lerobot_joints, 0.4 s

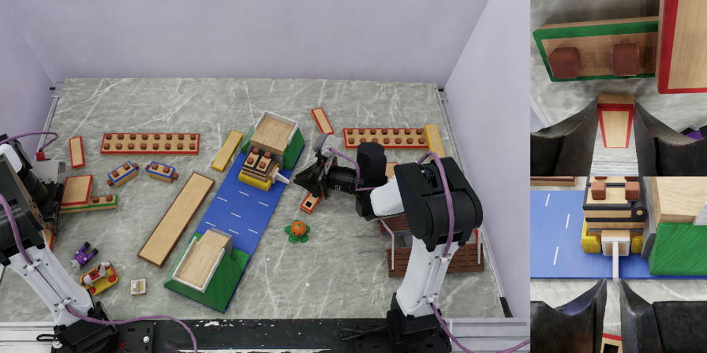R joints 10 110 37 47 -53 -19, 369 -111 59, 41 88 -25, 91 -42 -1, 12. L joints 30 110 69 -51 0 30, 258 481 15, 1 0 -100, 2 -100 0, 31. Camera -189 9 974, 52 -4 -85, -2 -100 3
{"right_j1.pos": 9.7, "right_j2.pos": 110.2, "right_j3.pos": 37.1, "right_j4.pos": 47.4, "right_j5.pos": -52.8, "right_j6.pos": -19.5, "right_grip.pos": 13, "left_j1.pos": 29.6, "left_j2.pos": 110.4, "left_j3.pos": 69.0, "left_j4.pos": -50.6, "left_j5.pos": 0.0, "left_j6.pos": 29.8, "left_grip.pos": 36}

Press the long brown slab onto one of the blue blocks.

{"right_j1.pos": 9.7, "right_j2.pos": 110.2, "right_j3.pos": 37.1, "right_j4.pos": 47.4, "right_j5.pos": -52.8, "right_j6.pos": -19.5, "right_grip.pos": 12, "left_j1.pos": 29.6, "left_j2.pos": 110.0, "left_j3.pos": 68.7, "left_j4.pos": -51.3, "left_j5.pos": 0.3, "left_j6.pos": 29.9, "left_grip.pos": 53}
